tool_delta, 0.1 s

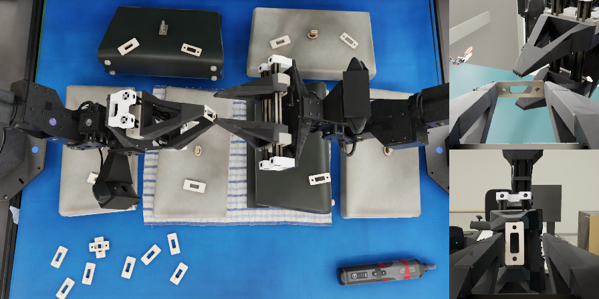R -4 491 162, -92 -38 1, 1 0 100, 30. L -33 500 149, 93 -36 -3, 36 93 0, 36. Camera 778, -1 98 21, 100 1 0

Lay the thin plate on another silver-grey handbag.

R493498509501498500501 L497498501501499500489
